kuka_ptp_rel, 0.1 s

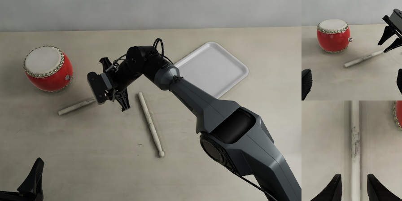R joints 31 151 -134 30 56 -94, 413 150 54, 6 57 -82, 85 41 34, 32. L joints -5 1 1 1 20 -3, 174 287 177, 96 -8 -28, -7 -100 3, 100. Camera 81 7 620, 47 0 -88, 0 -100 0

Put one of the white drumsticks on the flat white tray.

R: PTP_REL {A1 -0.01, A2 0.85, A3 -1.28, A4 -0.13, A5 0.36, A6 0.20}
R: GRIP(31.6)
